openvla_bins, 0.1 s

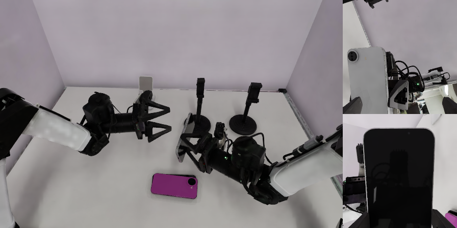R 47 89 668, -77 -34 54, 23 65 73, 71. L -14 18 654, 100 -7 -1, -4 -57 -82, 93. Camera 676, 1 -75 -67

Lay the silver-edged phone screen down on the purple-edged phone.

129 130 131 126 130 127 134 128 128 128 128 128 128 255
